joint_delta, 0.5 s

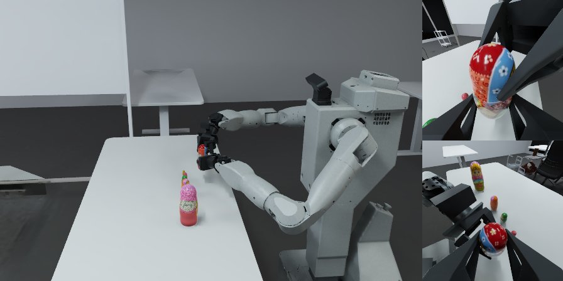R joints -53 -61 51 106 -60 -35 31, 623 -141 162, 39 79 -47, 90 -44 0, 45. L joints 53 32 -63 -101 57 25 6, 623 -143 109, 42 -87 -25, -90 -44 -1, 52. Torso joints -520. Base. Camera 736 1764 911, -8 -94 -34, -100 8 0

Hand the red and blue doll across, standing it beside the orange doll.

R500500500500500499500529 L498500501500500500500459 B500500500
